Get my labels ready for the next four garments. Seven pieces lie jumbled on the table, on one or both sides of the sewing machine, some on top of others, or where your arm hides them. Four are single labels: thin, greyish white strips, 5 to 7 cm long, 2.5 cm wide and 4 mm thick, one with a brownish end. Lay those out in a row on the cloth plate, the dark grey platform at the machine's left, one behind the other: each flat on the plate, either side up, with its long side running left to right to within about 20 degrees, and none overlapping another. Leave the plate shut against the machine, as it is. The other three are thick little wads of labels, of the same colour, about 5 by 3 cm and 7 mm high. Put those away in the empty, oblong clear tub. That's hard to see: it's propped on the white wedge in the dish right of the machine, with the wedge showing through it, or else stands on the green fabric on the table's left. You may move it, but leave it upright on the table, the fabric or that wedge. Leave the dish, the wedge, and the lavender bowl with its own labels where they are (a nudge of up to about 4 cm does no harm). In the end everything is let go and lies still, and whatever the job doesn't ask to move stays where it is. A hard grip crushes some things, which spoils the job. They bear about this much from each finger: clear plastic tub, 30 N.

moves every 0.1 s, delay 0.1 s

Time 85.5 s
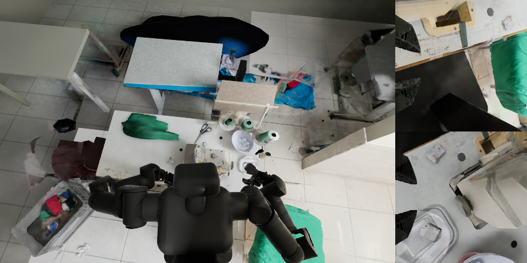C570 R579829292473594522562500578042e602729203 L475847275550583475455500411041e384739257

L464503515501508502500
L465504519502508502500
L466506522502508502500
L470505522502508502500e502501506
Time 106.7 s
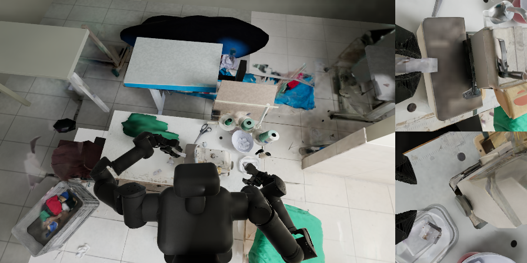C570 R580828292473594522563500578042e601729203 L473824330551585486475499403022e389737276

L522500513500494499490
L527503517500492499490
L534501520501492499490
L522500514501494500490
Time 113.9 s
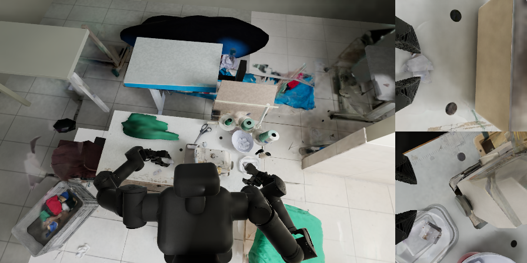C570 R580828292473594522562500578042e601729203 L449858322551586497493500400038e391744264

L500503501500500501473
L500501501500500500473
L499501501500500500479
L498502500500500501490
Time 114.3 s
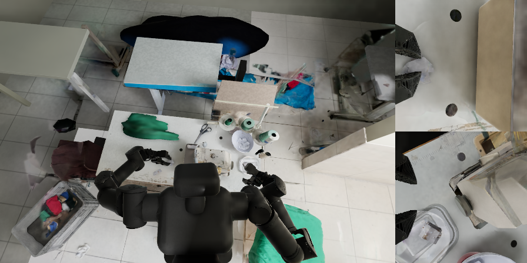C570 R580828292473594522562500578042e601729203 L449858323551586497493500400022e391745265

L499501499500500501490
L499501499500500501490
L499487500
L499471500
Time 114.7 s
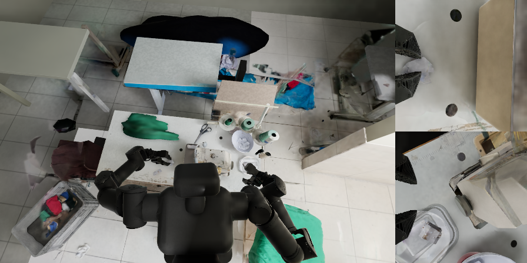C570 R580828292473594522562500578042e601729203 L449857322550587496493500400022e390744264

L500477501
L501492500
L501500498
hold
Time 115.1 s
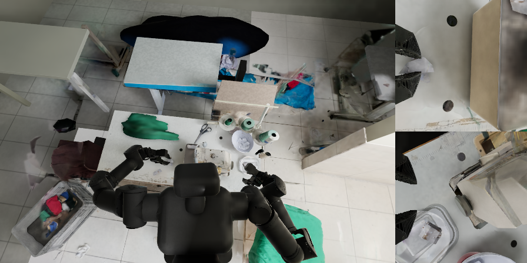C570 R580828292473594522562500578042e601729203 L449852323550587497493500400022e387741263

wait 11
L509480502500502499490
L518461503500504498490
L524451508501505498490
L525451509501506499490
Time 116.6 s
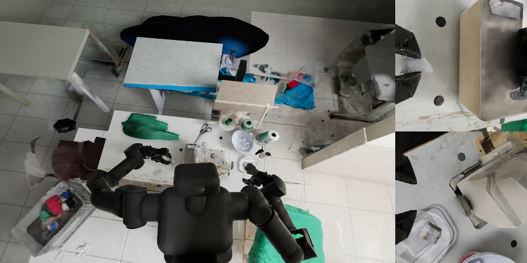C570 R580828292473594522562500578042e601729203 L453842322551586493490499401022e385739264

L531456510502506498490
L536460512502506498490
L538475510501505498490
L539487512501505498490
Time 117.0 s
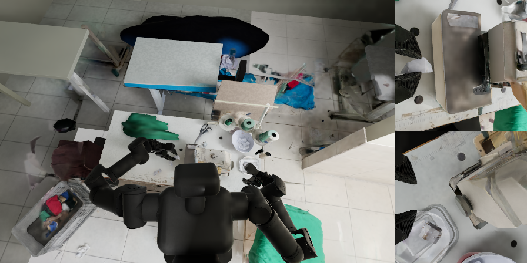C570 R580828292473594522562500578042e601729203 L467825326552585490481500402022e386738268

L535494508500505498490
L534497510501504499490
L534502510501503499490
L535503508500504499490e527516514
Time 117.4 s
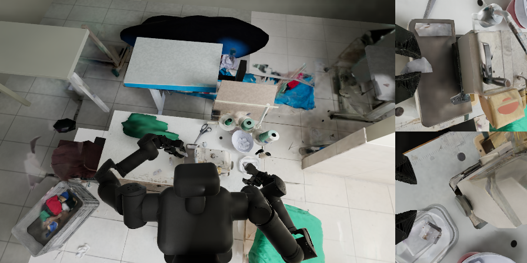C570 R580828292473594522562500578042e601729203 L480824329552584487476500403022e393742274

L525512508e525515510
L520519508
L509515505
L504508505
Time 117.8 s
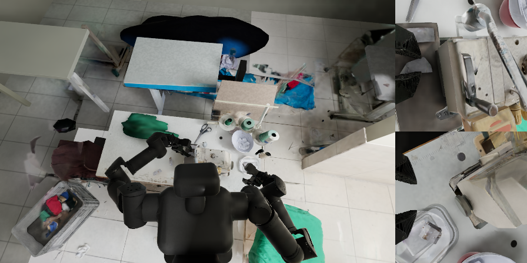C570 R580828292473594522562500578042e601729203 L489829331552584485473499404022e402747278

L501505509
L501506509
L501506508
L501504505
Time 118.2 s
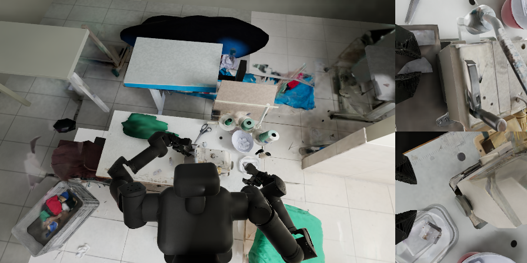C570 R580828292473594522562500578042e601729203 L490832333552584485473499404022e405748279

L501503503
L500503502501500500514
L499502501500500500509
L499502500500500500506
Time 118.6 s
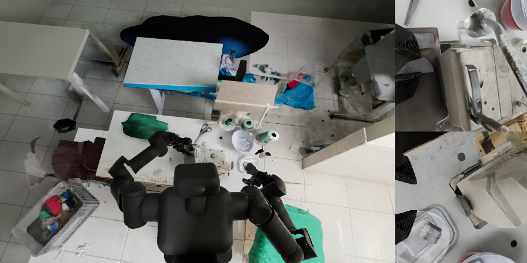C570 R580828292473594522562500578042e601729203 L490832334553584485473500404026e405748280

L499502501
L499502501
L499502501
hold
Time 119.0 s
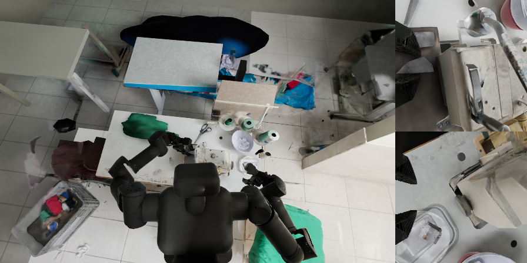C570 R580828292473594522562500578042e601729203 L490832334553583485472500404029e405748280

L495488501
L491474502
L495478503
L499491503
hold
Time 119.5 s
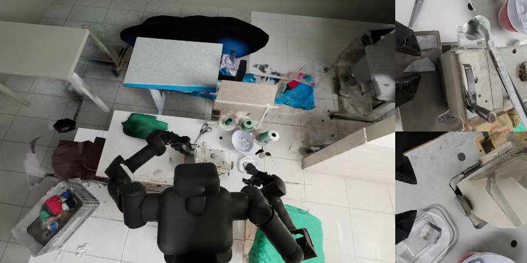C570 R580828292473594522562500578042e601729203 L488826334553584485473500404029e402746279

hold
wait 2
L493498498500492500500
L486497496500483501500
L482498493500481501500
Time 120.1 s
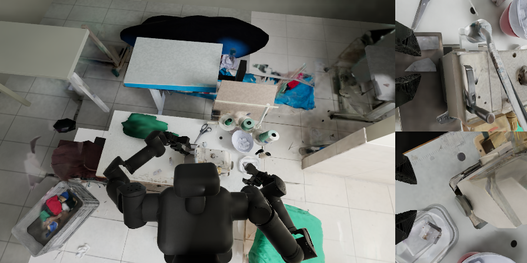C570 R580828292473594522562500578042e601729203 L486825334553584490481500402029e400746277

L484497491500482500500
L483498492499481500505
L483498492499481500505
L483498492500481500505
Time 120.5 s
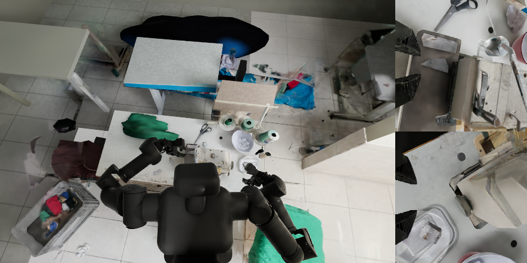C570 R580828292473594522562500578042e601729203 L479825332553584505510500400031e394746266

L483498492500481500500
L484500492499481500500
L484501493500481500500
L486502493500481500500
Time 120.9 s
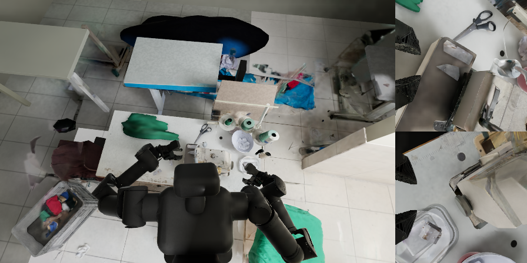C570 R580828292473594522562500578042e601729203 L471824330549585520537500407034e392748254

L486504492499480500500
L487505493499480500505
L488506493499481500505
L489508494499481500500
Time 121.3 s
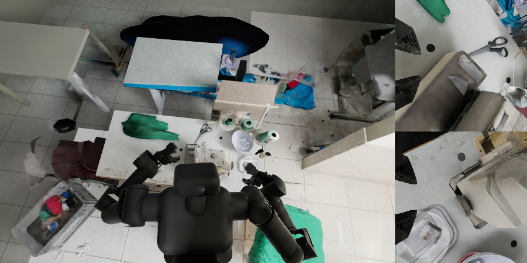C570 R580828292473594522562500578042e601729203 L465826328541585533562501422036e397752242

L489509495499480499500
L490511495499480499500
L489512495499480500500
L490513495499480500500
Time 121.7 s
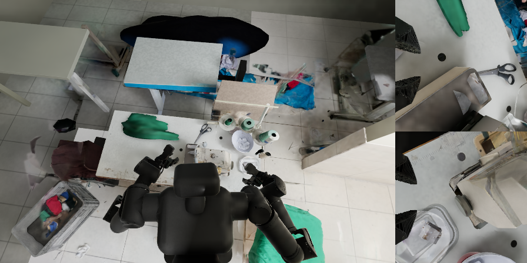C570 R580828292473594522562500578042e601729203 L460829327530585543582500442038e408758230

L491515496499480499500
L491517496499480499500
L491518496499480500500
L493519496499481500500
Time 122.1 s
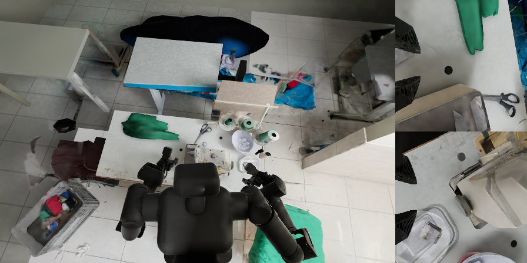C570 R580828292473594522562500578042e601729203 L456835326517585549595500468038e423761221

L493519496499481500500
L492519496499480500500e527501493
L493519496499480499500e523500496
L494512497499489500500
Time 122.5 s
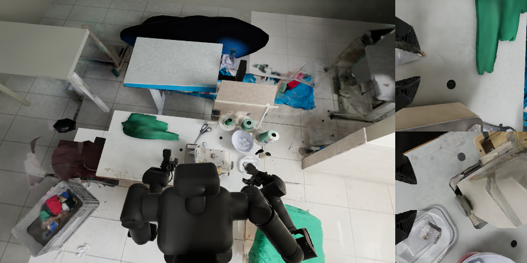C570 R580828292473594522562500578042e601729203 L453842325502586552600500496038e437762217

L497511497499490500500
L494511499499487500500e508501501
L497512497499488499500e501501502
L494507500500494501500
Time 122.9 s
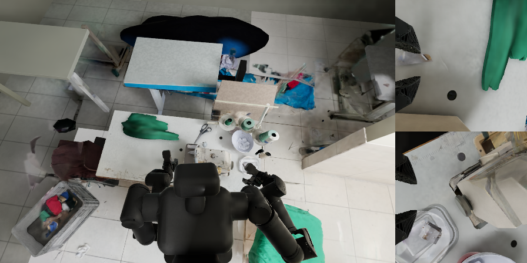C570 R580828292473594522562500578042e601729203 L452847324494586550599499513038e442762217

L497506500500495501500
L497505501500493500500
L498506500499493500500e495501504
L496506501500494500500e493502504
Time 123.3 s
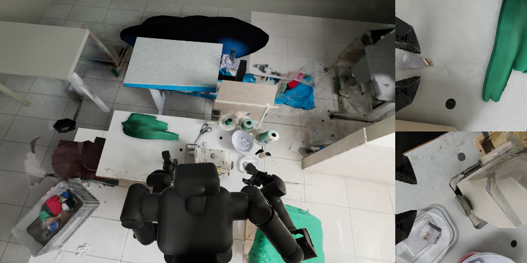C570 R580828292473594522562500578042e601729203 L450850323489587549597500523038e443762217

L497506501500494500500
L498506499500494500500
L500502501500497500500e495501503
Le491501503
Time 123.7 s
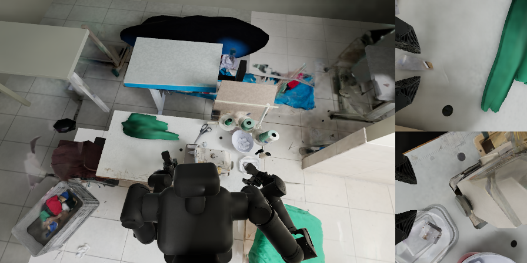C570 R580828292473594522562500578042e601729203 L449852323485587547595499531038e442762218

L499500502
hold
hold
hold
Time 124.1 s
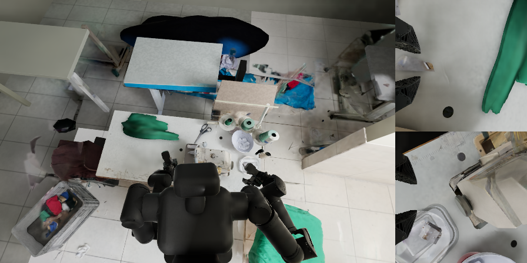C570 R580828292473594522562500578042e601729203 L449852323485587547595500530038e441763218

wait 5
L499511499500499500500
L499521498500498500500
L500516497
L502508499e482501506
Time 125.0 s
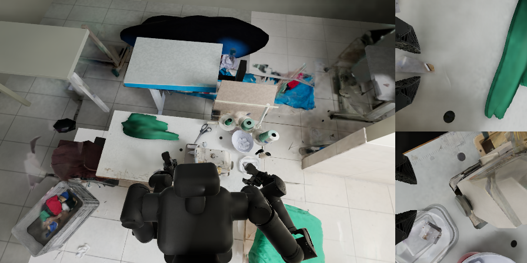C570 R580828292473594522562500578042e601729203 L448857323484587547595500532038e440763219

L501505501e477501507
L498506500
L501505500
L501503500500500500473e491500504
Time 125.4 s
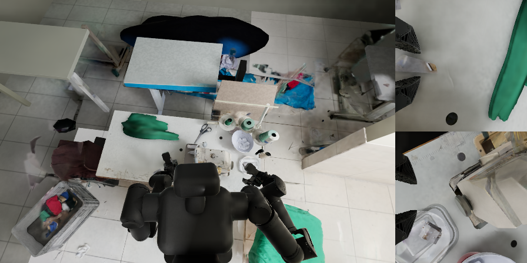C570 R580828292473594522562500578042e601729203 L449859323484587547595500532038e435763221

L500501501500500500473e491500504
L499501500500501501480
L500501498500501500490
L500501498500500500490
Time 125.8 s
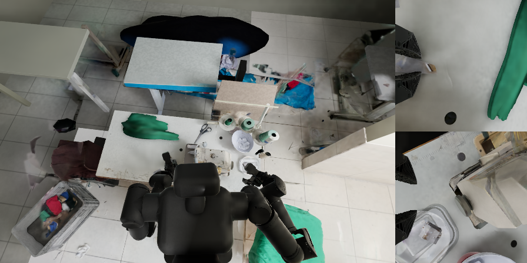C570 R580828292473594522562500578042e601729203 L449859323484586548595500532022e433763222

L500501498499500500490
L500486498
L500471498
L499477502
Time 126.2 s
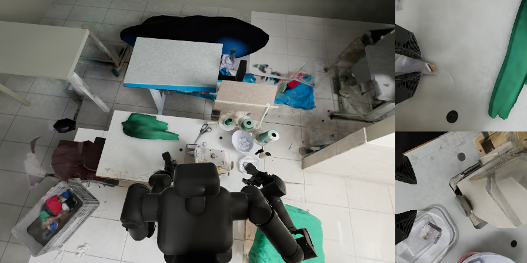C570 R580828292473594522562500578042e601729203 L449854323484587547595500532022e432763221

L499492502e489499501
Le490499502
hold
hold
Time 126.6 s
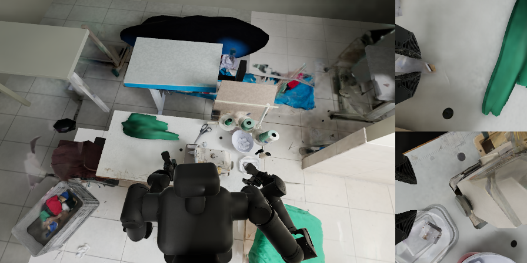C570 R580828292473594522562500578042e601729203 L449852323484587547595500532022e430762221

hold
hold
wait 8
L503492501501508500490
L507484502501516500490
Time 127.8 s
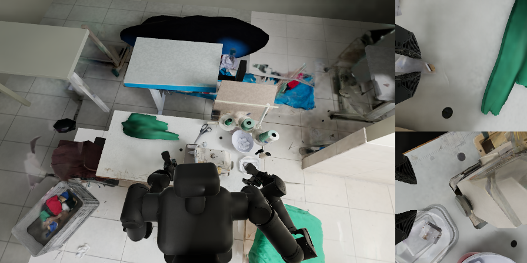C570 R580828292473594522562500578042e601729203 L450851323486587548596499528022e427762221

L507481501500519501490
L508481502501519500490e463492510
L507480504501519500490e463491513
L506481503501519501490
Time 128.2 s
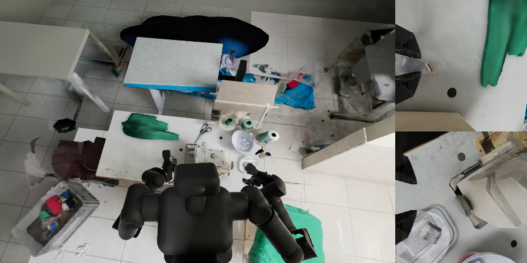C570 R580828292473594522562500578042e601729203 L453844324499586550600499504022e416759224

L508479504501519500490
L507480503501519500490
L507480504502519501490
L508480503501519501490
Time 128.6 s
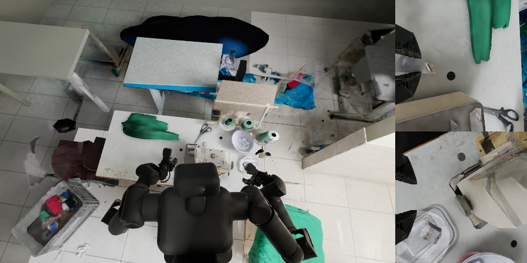C570 R580828292473594522562500578042e601729203 L456836325513586550597499476022e404755230

L510481503501519500490
L509482504502519500490
L510485501501519501490
L511487501501519501490
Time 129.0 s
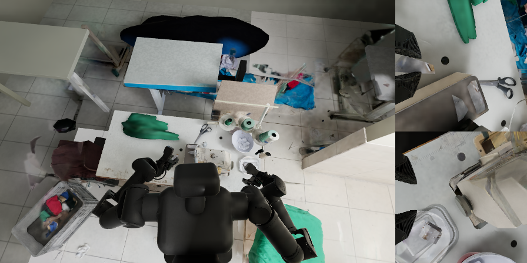C570 R580828292473594522562500578042e601729203 L461829325527585545587499450022e393750239

L512488502501519500490
L512490501501519501490
L513492500502519501490
L515494499501519500490
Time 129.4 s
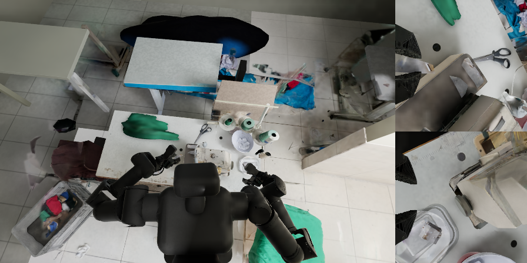C570 R580828292473594522562500578042e601729203 L467824324539585535567500426022e387744250

L515496498500519500490
L515497499501519500490
L516500497501519500490
L518502496501519500490
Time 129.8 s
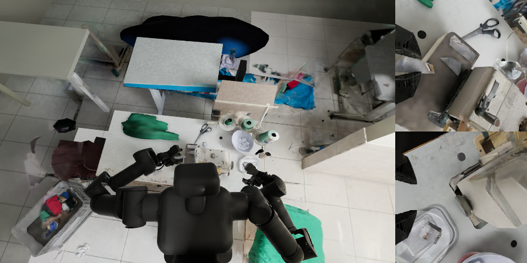C570 R580828292473594522562500578042e601729203 L475823323549584523543500410022e385740259

L519502496501519500490
L519502496500518500490
L519503496500518500490
L519503497501519500490
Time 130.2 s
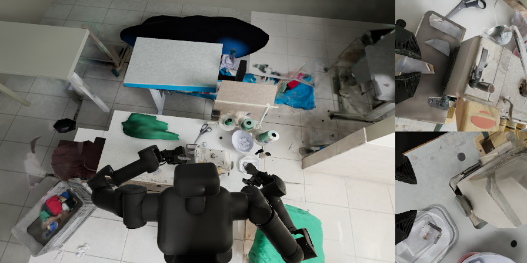C570 R580828292473594522562500578042e601729203 L482824320553584511520500402022e387740266

L517513500501512500490
L515521504500505500490
L508516501
L503508504
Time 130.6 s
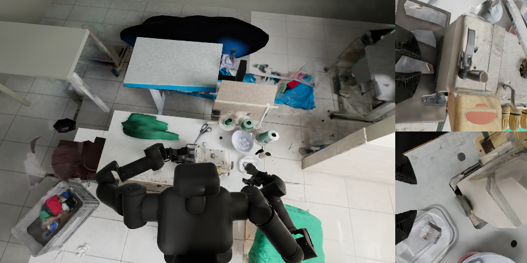C570 R580828292473594522562500578042e601729203 L488829320554584503505500400022e391742271

L500506506
L501507506
L501507506
L500505504
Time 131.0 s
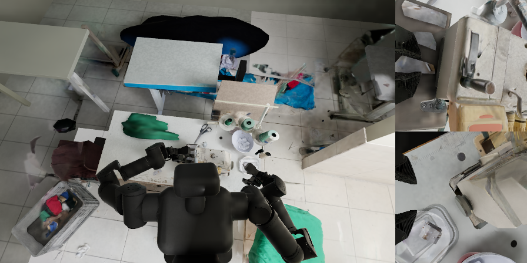C570 R580828292473594522562500578042e601729203 L489832322554584503505500400022e393743272

L500503502
L500502501500500500514
L499502500500500500509
L499502500500500500506
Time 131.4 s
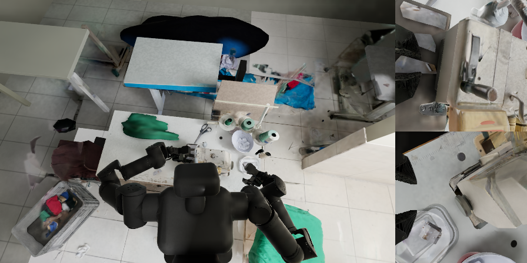C570 R580828292473594522562500578042e601729203 L489832323555584503505500400026e394743273

hold
hold
hold
L496487499
L492473500
